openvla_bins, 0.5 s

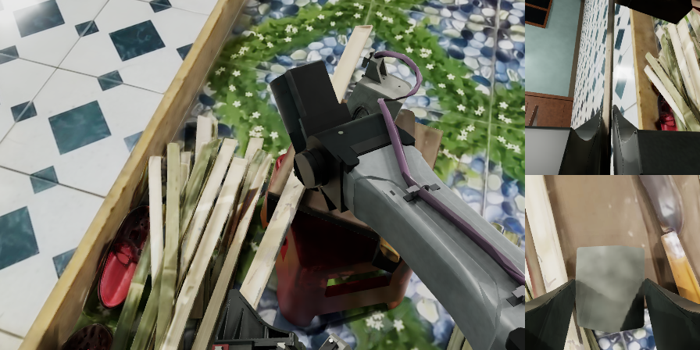R 120 -8 647, 39 -14 91, 83 49 -28, 65. L -31 165 602, 8 -78 62, 31 61 73, 6. Camera 602, 0 -52 -85

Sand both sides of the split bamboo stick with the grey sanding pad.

132 131 144 129 130 130 150 128 128 128 128 128 128 0
